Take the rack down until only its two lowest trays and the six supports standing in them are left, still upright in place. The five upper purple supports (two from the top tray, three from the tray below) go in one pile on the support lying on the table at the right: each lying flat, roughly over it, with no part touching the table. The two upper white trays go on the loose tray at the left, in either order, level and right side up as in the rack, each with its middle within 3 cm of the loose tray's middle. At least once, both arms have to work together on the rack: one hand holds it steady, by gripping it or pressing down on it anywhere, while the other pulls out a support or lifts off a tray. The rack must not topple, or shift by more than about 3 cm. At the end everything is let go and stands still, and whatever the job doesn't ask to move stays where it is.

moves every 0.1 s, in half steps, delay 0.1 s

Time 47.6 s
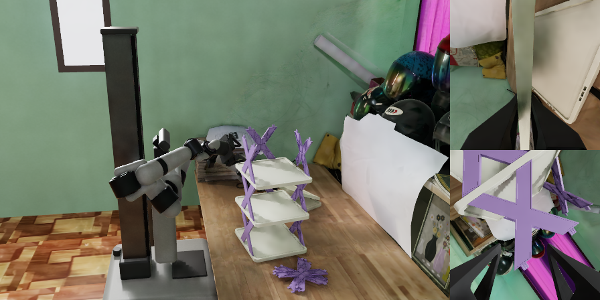C520 R520646651575538554474441577068e421640563 L568733763571548551461588472014e462678756

L494536501494500511514
L490538501485498522513
L488544498478498531525
L490540499478498531516e522456489
L488542498477498533522e528452484
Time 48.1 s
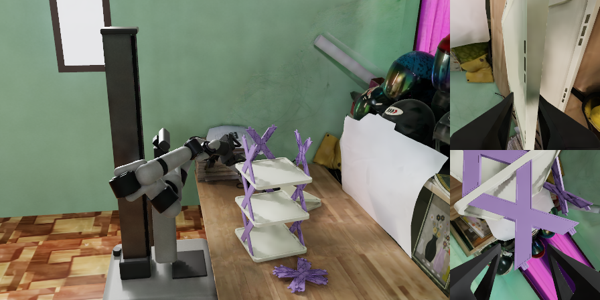C520 R520646651575538554474441577068e421640563 L567742762564562545450578463035e465675755

L489540494479500534516
L489540494480500532517
L485546494477498533510
L480546495480498530505e529472478
L481540493485498524500e529474478
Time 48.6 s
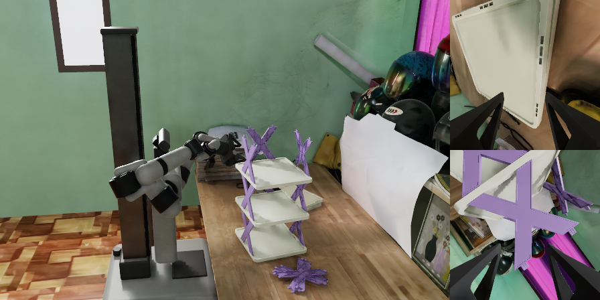C520 R520646651575538554474441577068e421640563 L565752761543585531431553451061e471668751

L485520494490498517500
L489506494492500511500
L481476493495500507500
L471452490
L468426485497508495477
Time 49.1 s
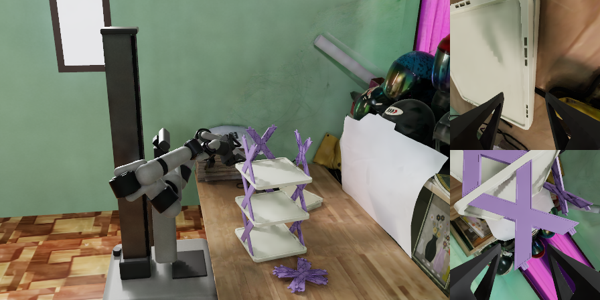C520 R520646651575538554474441577068e421640563 L562752758535590525426543449061e472663749

L469416492493516489477e427446532
L472412500489530480488e397462547
L478404497487544474500
L482400496484548470500
L488394486484550468500
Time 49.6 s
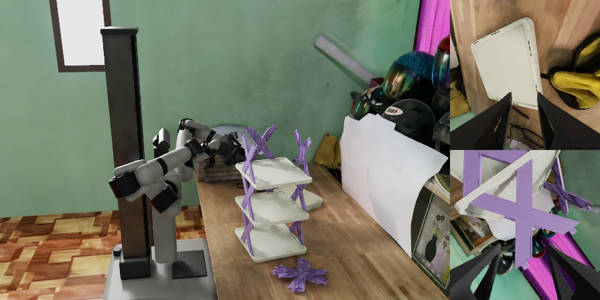C520 R520646651576538554474441577068e421640563 L556732757552585509421552468037e452652757

L493384479484552466500
L494372483487554462500
L494374501491550460500
L482398496492550467500
L474424484490548472500
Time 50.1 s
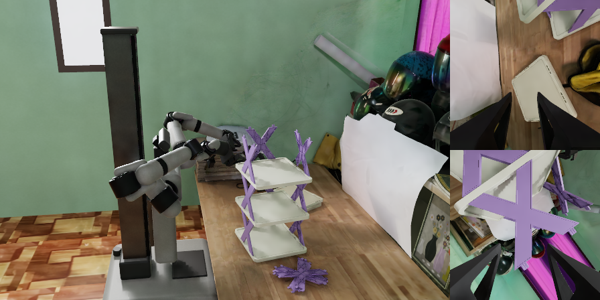C520 R520646651575538554474441577068e421640563 L552704753570564468432573497037e438645757

L473430478488548472500
L473434464486550470500
L472438456486550470500
L469448447486550470500
L467456447486552472500
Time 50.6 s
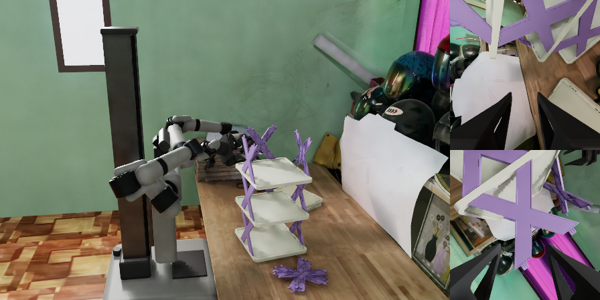C520 R520646651575538554474441577068e421640563 L545684744561541432459590517037e439654760

L465462447485552474500
L467460445480550471500e557620500
L484474423485542476500
L498470409489534476500
L505498418496520487500
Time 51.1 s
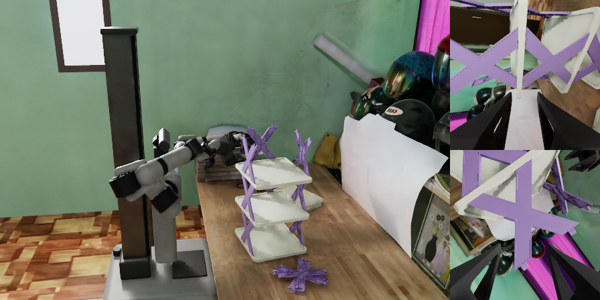C520 R520646651575538554474441577068e421640563 L538675730536522409489598519037e448681763

L514526429498508498500e520574485
L511524461e510556489
L502516484
L499510496
L499506496
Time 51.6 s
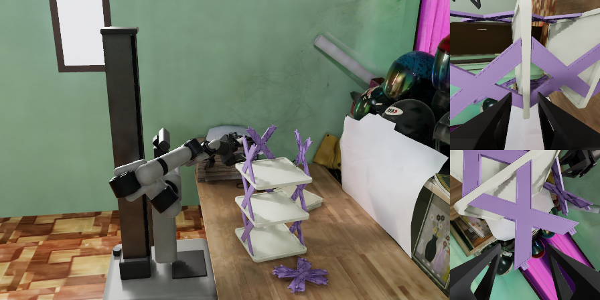C520 R520646651575538554474441577068e421640563 L539676719531519407495598518037e452690761

L499506496
L499506496
L501504496
L501504496
hold
hold
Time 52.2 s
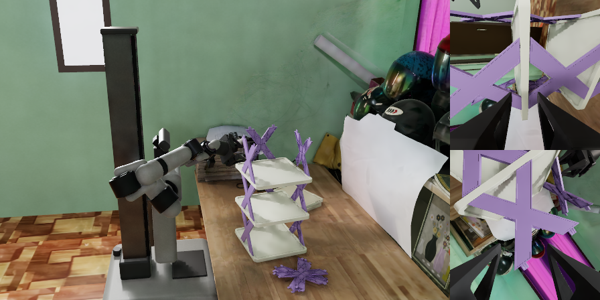C520 R520646651575538554474441577068e422640563 L539677719531519407494598518037e452691761

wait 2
R523500507 L506504483
R546502516 L513508467
R556506522 L514508456
R551510523 L514504457497500495500
R530504516 L514500459497500495500e515542482
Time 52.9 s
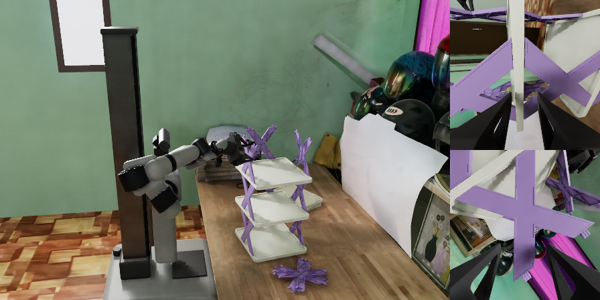C520 R528647654576537554475441577068e429635564 L541680712530521407492598520037e453695759

R511498508 L513502461
R502494502e495492509 L509500479
R500496502e493494507 L503496494
R495494505 L506496489498498498490
R493492509 L509500477498498498490
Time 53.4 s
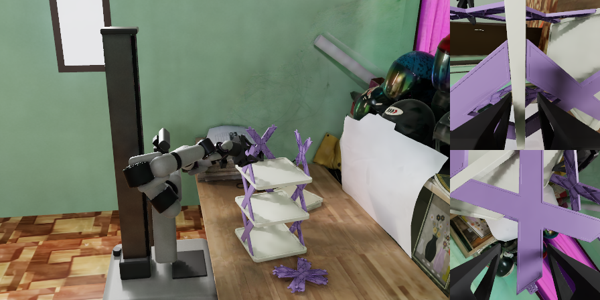C520 R531647655576537553474442577068e432633566 L544681705530520407493598519035e455701756

L506498483498500498494
R502504498 L503500496
R500500498502502500460 L502498502500498500472
R500500498500502500460 L502498502500498500472
R502496498500500500460 L502508502504500501486
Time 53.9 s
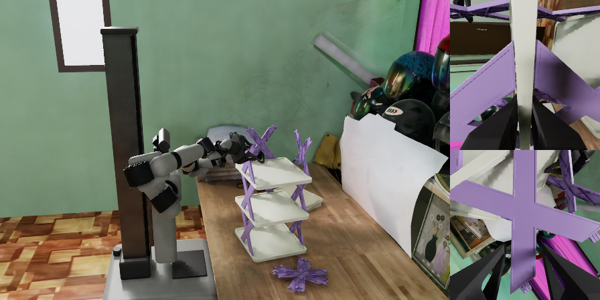C520 R531647655576537554474441577042e432633566 L544680703531517406495599516015e456703755

R500494500500500498469 L502508502502500500486
R500496500500500498470 L502506500504500501486
R500496500500500498470 L502506500
L502506500
R500480500 L502504500
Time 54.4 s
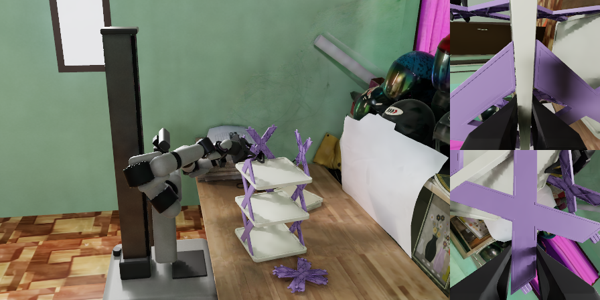C520 R531647655576537554474441577031e432633566 L545679702531516406495599516015e457703755

R500462500 L500504500
R500454498 L500504500
R500442500 L500504500
R500464498
hold
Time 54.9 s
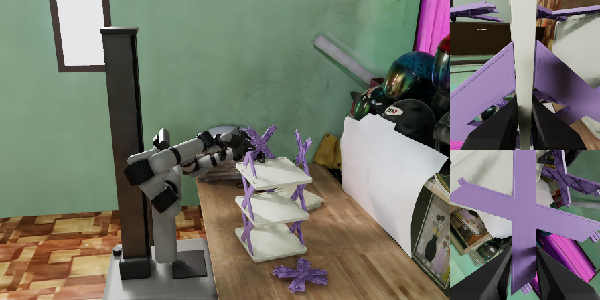C520 R531639655576535554474441576031e432632567 L545680702531517406495599516015e457703755

R498506502
R500504502
R500504502
hold
hold
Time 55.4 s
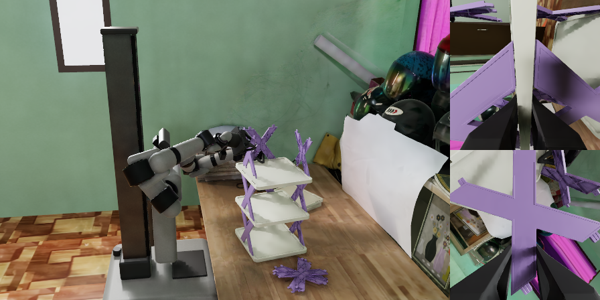C520 R531639655576536554474441576031e432632567 L545680702531517406495599516015e457703755

hold
R510500471497500504490
R518498442497500508490
R533492404499502508490
R540494382499502510490
R546496371498504512490
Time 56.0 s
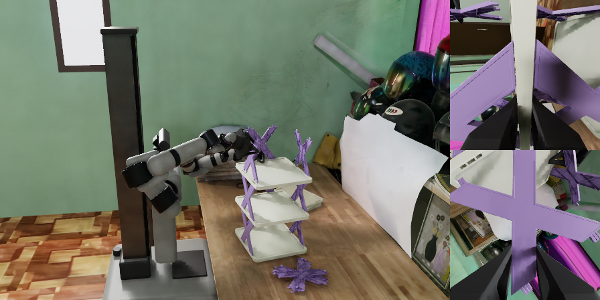C520 R534640643573543554477442578031e431633565 L545680702531517406495599516015e457703755

R544498369498502512490
R546508371498504516490
R552520370499508520490
R558552385506518529490
R564580402511524540490
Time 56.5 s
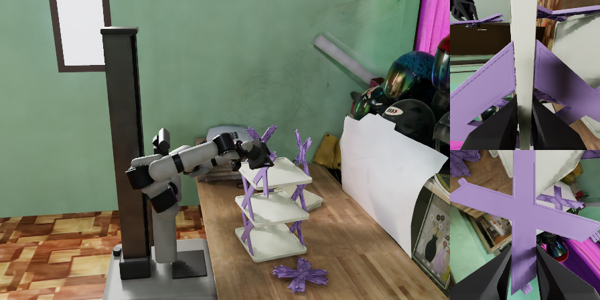C520 R546641610569554549490440579031e436633564 L545680702531517406495599516015e457703755

R555604437514530546490
R552616459518536547490
R542622486520538545490
R542622490518540545490
R535622495518538545490
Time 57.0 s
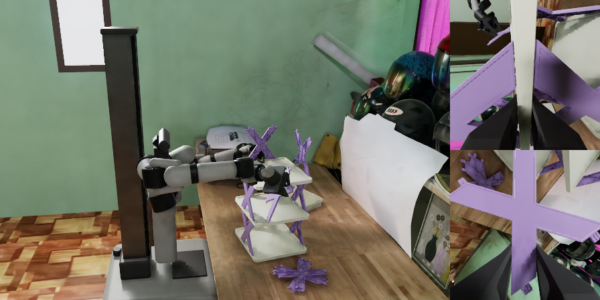C520 R559667597557571540536434565031e448634565 L545680703531517406495599516015e457703755

R532622500518538545490
R531624498518540545490
R529622498518540545490
R524622501518540545490
R522624503518540545490e568536501
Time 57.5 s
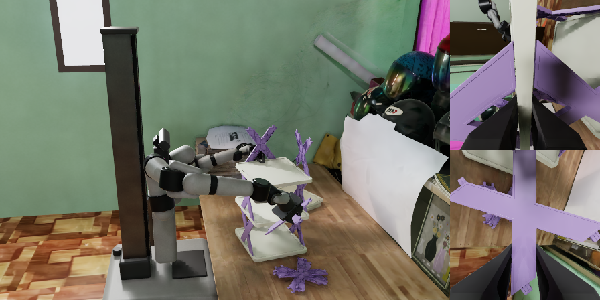C520 R568695597541583538578447534031e462638566 L545680703531517406495599516015e457703755

R520624503518540547490e570542504
R520622505520540547490
R519618509520538545490
R516616514520538545490
R512624514517534541490
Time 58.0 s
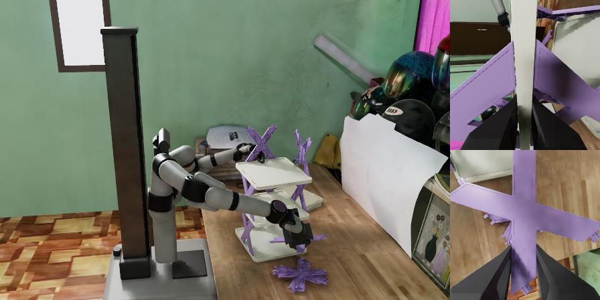C520 R573725598520588542598481495031e479648569 L545680703531517406495599516015e457703755

R510632514513528534490
R503626508507516521490
R495614505503506510490
R496584501
R500560498
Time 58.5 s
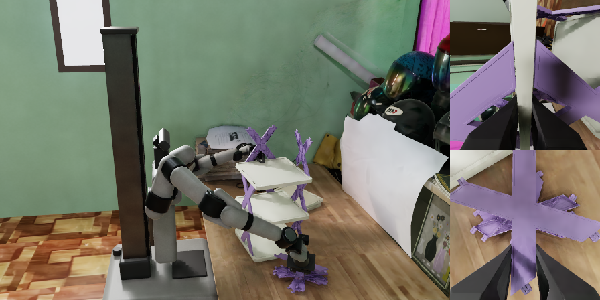C520 R575753600509587548597502477031e492663573 L545680703531517406495599516015e457703755

R502532498
R504508499
R504500499498500498516
R505498497498500498516
R503498496498500498515
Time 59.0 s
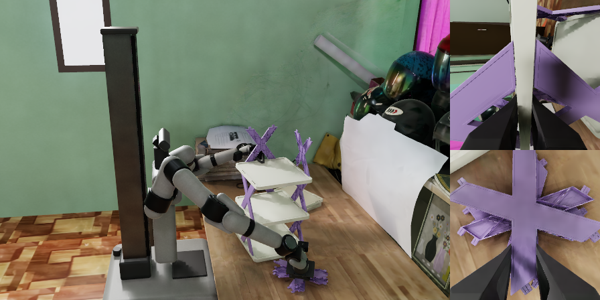C520 R575759601509587548597503477038e493668574 L545680703531517406495599516015e457703755

hold
hold
hold
hold
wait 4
R500468500500500500521
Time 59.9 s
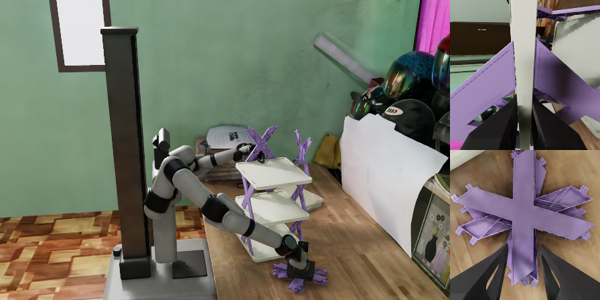C520 R575759600510587548597502477046e493667574 L545680703531517406495599516015e457703755

R500436500500500500521
R502394500495496493511
R505368497491494489500
R504370501483480475500
R503378505475470462500
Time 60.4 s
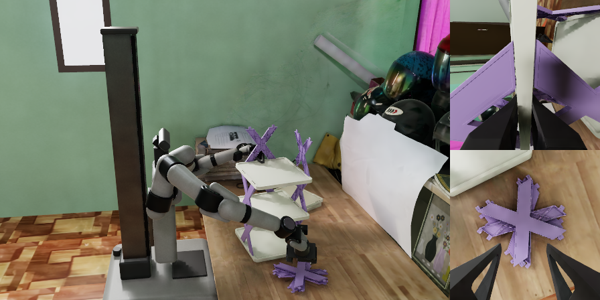C520 R576738602514588545598493484066e487656572 L545680703531517406495599516015e457703755

R501386508472466456500
R503382508474466456500
R505380507474466456500
R505382507472466456500
R503386510472466456500
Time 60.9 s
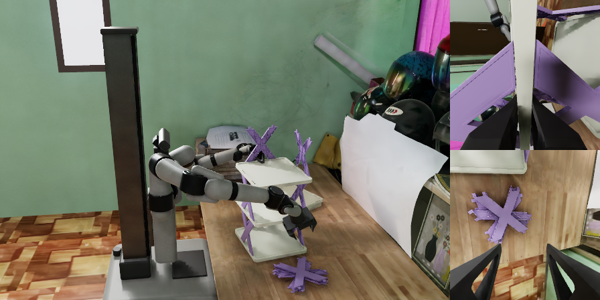C520 R577709605536588531588457520066e475641570 L545680703531517406495599516015e457703755

R503384510474466456500e453474489
R503384510474466456500e455478488
R505382509474466456500
R503384510474466456500
R504378515474466456500
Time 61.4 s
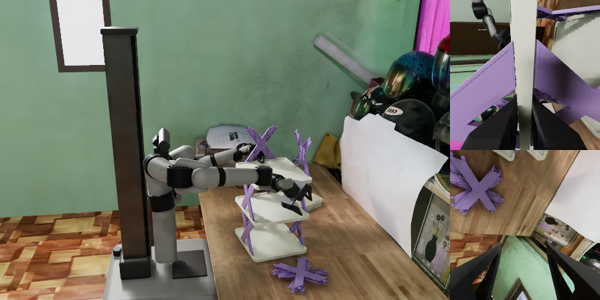C520 R578682608560576526554438557066e465635569 L545680703531517406495599516015e457703755

R503382523474466454500
R502384533474466454500
R500398559478472453500
R498404589485474449500
R493436620492482454500
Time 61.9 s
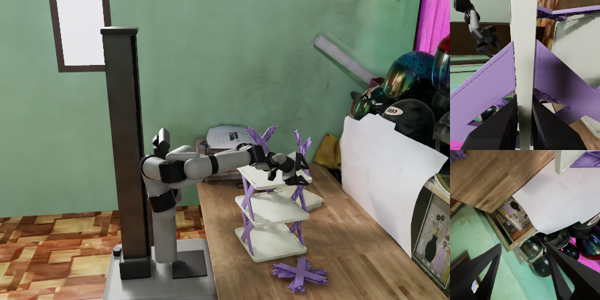C520 R579654618579552531507441580066e460631570 L545680703531517406495599516015e457703755

R494460632497490461500
R490488642502494470500
R493500640506496475500
R492504634507498477500e562502533
R490506628507500477500e569506540
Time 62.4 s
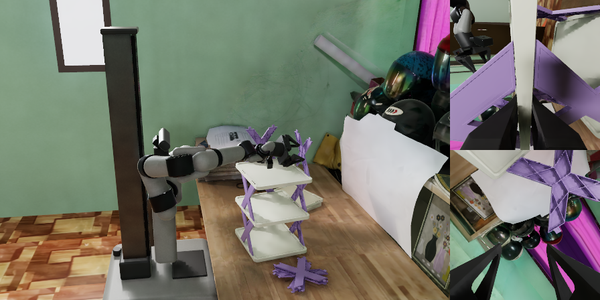C520 R577644651590523538482442579066e466629576 L545680703531517406495599516015e457703755

R496518598506500485500
R495510578504498488500
R499510536
R503510506
R505508493
